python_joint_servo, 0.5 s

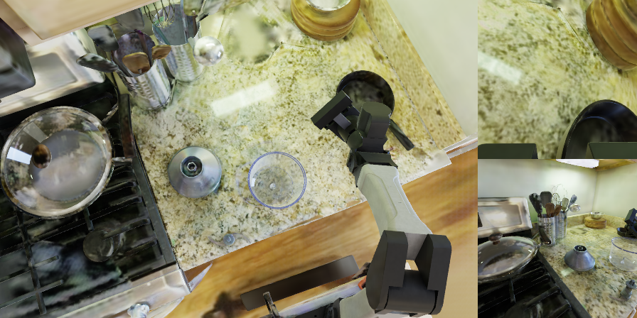R joints -24 109 66 5 -14 -50, 462 -197 39, 79 -9 -60, 29 -82 50, 7. Camera 246 165 903, 22 -7 -97, -33 -94 0
arm.servo_j([-0.419, 1.906, 1.148, 0.092, -0.242, -0.866])
arm.gripper.move(0.007)

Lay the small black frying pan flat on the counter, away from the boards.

arm.servo_j([-0.409, 1.974, 1.106, 0.290, -0.202, -0.898])
arm.gripper.move(0.000)
